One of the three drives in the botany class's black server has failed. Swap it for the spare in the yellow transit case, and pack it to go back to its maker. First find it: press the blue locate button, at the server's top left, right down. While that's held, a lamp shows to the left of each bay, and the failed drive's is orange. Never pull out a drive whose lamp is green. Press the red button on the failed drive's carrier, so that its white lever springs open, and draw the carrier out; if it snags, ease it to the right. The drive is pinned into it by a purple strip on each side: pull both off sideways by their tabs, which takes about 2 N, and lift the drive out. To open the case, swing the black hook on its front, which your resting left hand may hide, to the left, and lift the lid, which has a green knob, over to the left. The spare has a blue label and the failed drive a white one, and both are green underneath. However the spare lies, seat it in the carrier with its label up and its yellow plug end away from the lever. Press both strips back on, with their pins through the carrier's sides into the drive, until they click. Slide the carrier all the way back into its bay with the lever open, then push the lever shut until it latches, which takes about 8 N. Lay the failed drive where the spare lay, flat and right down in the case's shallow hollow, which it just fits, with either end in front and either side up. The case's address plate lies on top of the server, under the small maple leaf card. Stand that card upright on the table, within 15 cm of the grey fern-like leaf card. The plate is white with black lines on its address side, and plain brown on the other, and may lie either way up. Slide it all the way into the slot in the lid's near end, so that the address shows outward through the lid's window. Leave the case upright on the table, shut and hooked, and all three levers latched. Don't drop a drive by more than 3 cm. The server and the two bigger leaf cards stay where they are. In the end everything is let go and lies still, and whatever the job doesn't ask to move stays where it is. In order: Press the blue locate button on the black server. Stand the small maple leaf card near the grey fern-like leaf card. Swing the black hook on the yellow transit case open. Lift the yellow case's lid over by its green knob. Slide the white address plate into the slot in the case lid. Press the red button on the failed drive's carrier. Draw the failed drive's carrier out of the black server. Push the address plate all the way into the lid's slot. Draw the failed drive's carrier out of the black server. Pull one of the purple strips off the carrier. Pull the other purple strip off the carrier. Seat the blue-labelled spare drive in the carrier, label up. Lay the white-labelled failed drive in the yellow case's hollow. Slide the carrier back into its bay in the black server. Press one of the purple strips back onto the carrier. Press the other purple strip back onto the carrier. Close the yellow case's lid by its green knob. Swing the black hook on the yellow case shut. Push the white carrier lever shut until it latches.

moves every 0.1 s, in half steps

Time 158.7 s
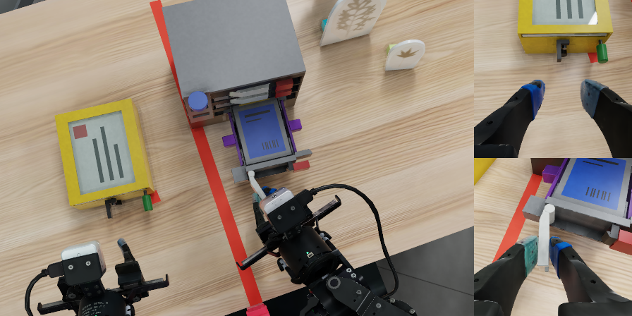C577 R512689284452550572583499556008e572631220 L457681262481564575597501524034e461625175

R499500515
R501500509
R501500504
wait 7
R498500516
R493500531
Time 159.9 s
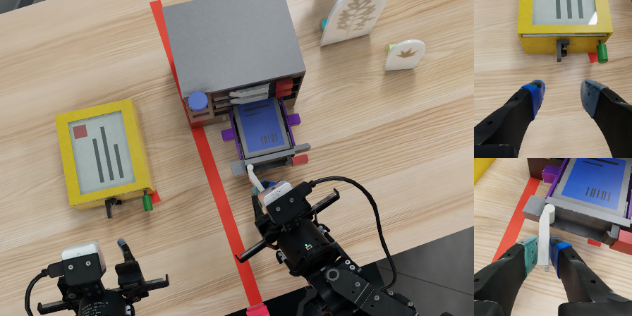C577 R511690287452550572583499556008e571631222 L457681262481564575597501524034e461625175

R493500538
R494500534501502498493
R496500528
R496500524
R497500526
